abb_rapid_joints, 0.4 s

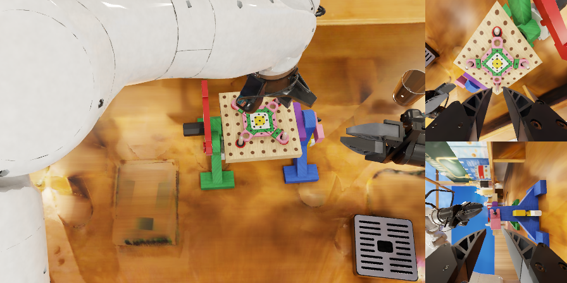R joints -24 -24 -26 -67 119 40 78, 389 -233 127, 24 97 0, 0 0 -100, 35. L joints -40 -95 49 -84 21 -41 -10, 454 -85 190, 19 -18 -96, 67 74 -1, 31. Camera 94 39 784, 42 -1 -91, -4 -100 0
T_ROB_R: MoveAbsJ [-24.3,-24.1,-26.5,-66.5,118.6,40.1,78.3], vmax, fine, tool0;
T_ROB_R: g_MoveTo 35.1;
T_ROB_L: MoveAbsJ [-40.4,-95.2,49.4,-83.5,21.2,-40.9,-9.8], vmax, fine, tool0;
T_ROB_L: g_MoveTo 30.9;

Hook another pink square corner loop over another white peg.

T_ROB_R: g_MoveTo 35.8;
T_ROB_L: MoveAbsJ [-37.4,-96.3,50.4,-82.9,21.4,-38.4,-10.4], vmax, fine, tool0;
